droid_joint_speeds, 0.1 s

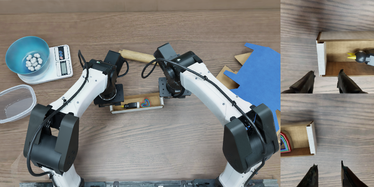R joints 29 108 83 -62 2 26, 324 -88 105, 7 1 -100, 2 -100 -1, 24. L joints -20 108 75 -59 1 -25, 308 133 63, -5 0 -100, 8 -100 0, 24. Camera 26 22 900, 36 0 -93, -2 -100 -1

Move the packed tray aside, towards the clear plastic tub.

[-0.22, -0.59, -0.39, 0.13, 0.09, -0.17, 0.72, 0.00, 0.03, 0.03, -0.06, 0.01, 0.06, 0.73]
